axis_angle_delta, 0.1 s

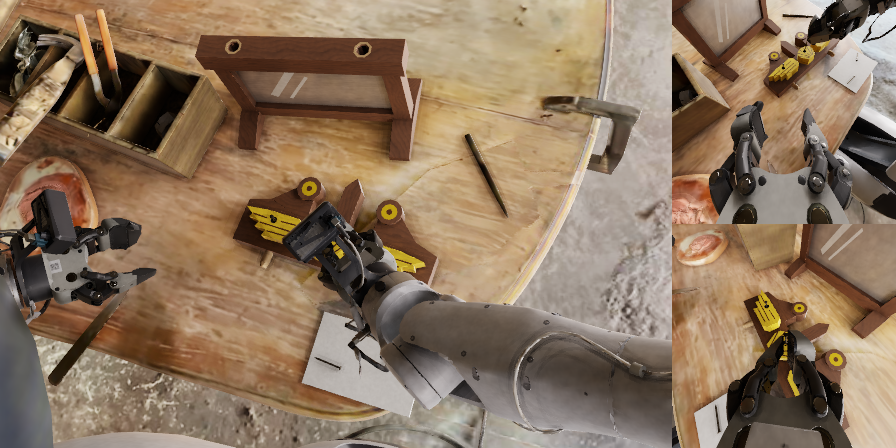R 383 96 78, 50 76 -42, 83 -55 -1, 4. L 296 316 133, 56 -67 -49, -77 -64 0, 49. Camera 179 -161 851, 26 30 -92, 27 -94 -23

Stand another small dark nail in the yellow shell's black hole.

right position: -0.2 0.0 -0.7; rotation: -0.34 0.65 0.68 0.2; gripper: 0.0
left rotation: 0.01 0.25 -0.97 0.2; gripper: 5.0
